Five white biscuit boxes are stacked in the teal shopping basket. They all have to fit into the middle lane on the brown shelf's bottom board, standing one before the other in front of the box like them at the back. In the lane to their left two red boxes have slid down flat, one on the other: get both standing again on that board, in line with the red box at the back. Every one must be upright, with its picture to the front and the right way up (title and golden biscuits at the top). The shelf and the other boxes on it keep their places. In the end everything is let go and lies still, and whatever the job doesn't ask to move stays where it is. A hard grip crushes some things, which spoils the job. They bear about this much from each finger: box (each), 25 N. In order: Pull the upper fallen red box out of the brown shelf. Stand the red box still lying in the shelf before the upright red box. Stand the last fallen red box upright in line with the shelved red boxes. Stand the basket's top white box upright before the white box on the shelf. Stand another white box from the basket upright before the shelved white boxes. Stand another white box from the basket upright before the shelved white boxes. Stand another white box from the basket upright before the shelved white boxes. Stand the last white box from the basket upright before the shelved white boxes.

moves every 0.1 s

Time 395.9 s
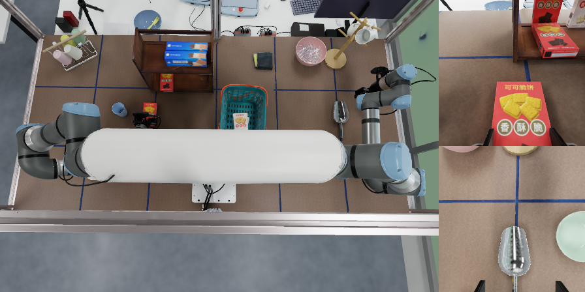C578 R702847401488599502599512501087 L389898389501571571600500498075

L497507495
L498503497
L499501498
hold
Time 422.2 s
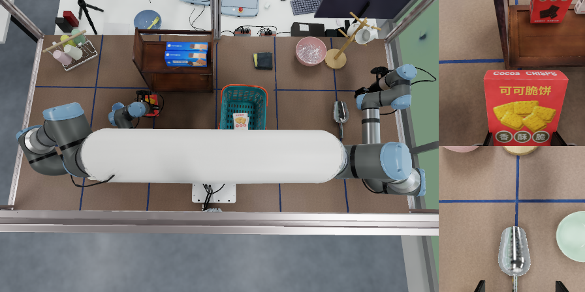C578 R702847401488599502599512501087 L396886404500588548600502498075

L549465601560499497500
L548475598554499498500
L546483593550500498500
L538490576540500499500
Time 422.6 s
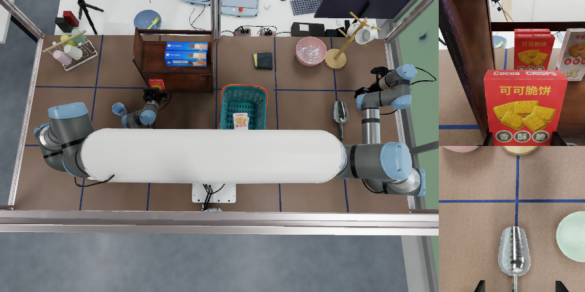C578 R702847401488599502599512501087 L408879428501557582600500499075

L531494560532500499500
L521497539521500500500
L513498523513500500500
L508499511507500500500
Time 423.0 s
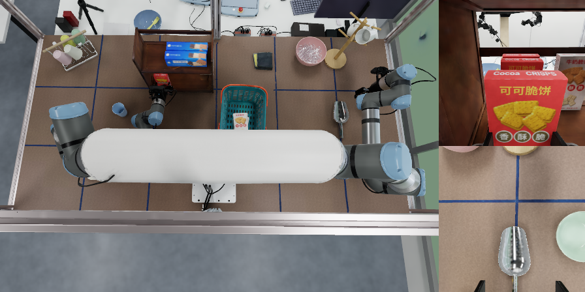C578 R702847401488599502599512501087 L413878440501538592600500499075

L504500505504500500500
L503500502
L502500500
hold
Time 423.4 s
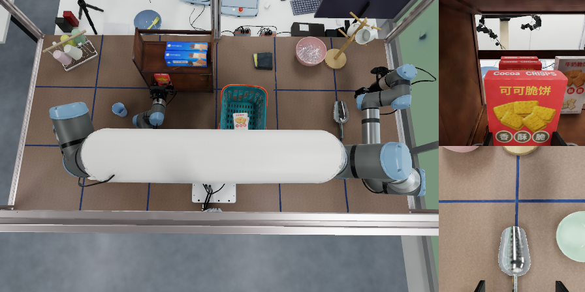C578 R702847401488599502599512501087 L414878441501536593600500499075

hold
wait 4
L500501512
L500503524
L500504540
